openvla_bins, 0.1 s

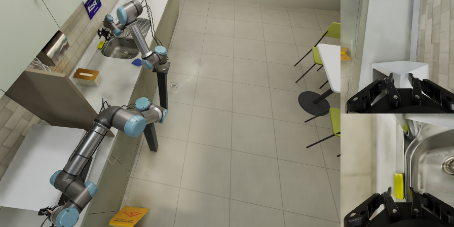R -751 -824 1842, -52 32 79, 83 40 38, 58. L -626 513 872, -70 28 66, -71 -40 -58, 53. Camera 1293, 0 -49 -87

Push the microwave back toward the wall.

128 128 128 128 128 128 169 128 127 127 128 128 128 192
